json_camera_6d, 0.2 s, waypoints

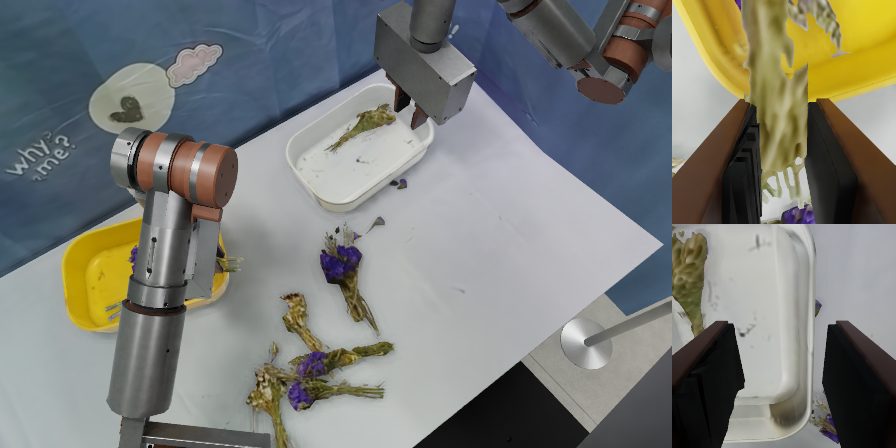R 113 -170 784, 0 41 91, 59 73 -33, 31. L -174 52 736, 3 39 92, 2 -92 39, 15. Camera 809, 0 -40 -92
{"right": {"position": [0.113, -0.170, 0.784], "rotation": [0.805, -0.540, 0.245, 0.593, 0.734, -0.331], "gripper": 0.031}, "left": {"position": [-0.174, 0.052, 0.736], "rotation": [-0.999, -0.005, 0.033, 0.017, -0.920, 0.392], "gripper": 0.015}}

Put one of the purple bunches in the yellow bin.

{"right": {"position": [0.113, -0.170, 0.784], "rotation": [0.805, -0.541, 0.245, 0.594, 0.734, -0.331], "gripper": 0.031}, "left": {"position": [-0.249, 0.040, 0.744], "rotation": [-0.954, 0.293, -0.058, -0.293, -0.882, 0.368], "gripper": 0.014}}
